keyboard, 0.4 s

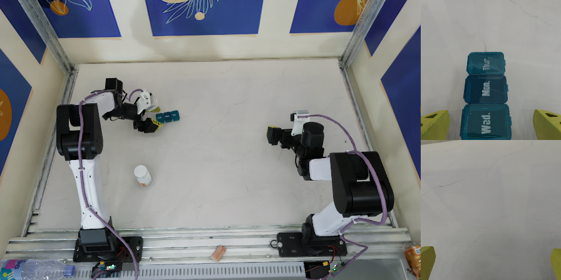R 247 888 565, -22 46 86, 97 17 15, 93. L -206 921 635, 81 56 16, 21 -2 -98, 66. Camera 956, -1 86 50, 100 2 0

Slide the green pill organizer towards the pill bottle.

L> d2 f2 x1
